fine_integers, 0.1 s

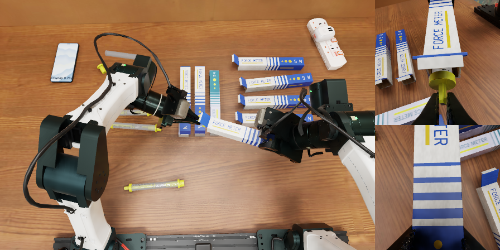R 248 -168 160, 17 48 -86, 94 -34 0, 32. L 313 7 147, -28 -89 -36, -93 34 -12, 7. Camera 68 26 801, 34 0 -94, -3 -100 -1
24796,-16778,15993,-22585,-15940,-6273,3184,31325,681,14697,11159,-17284,9032,739

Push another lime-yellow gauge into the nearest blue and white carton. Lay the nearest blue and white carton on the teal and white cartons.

24796,-16779,15993,-22579,-15961,-6283,2932,30841,-85,15071,11315,-16782,8783,370
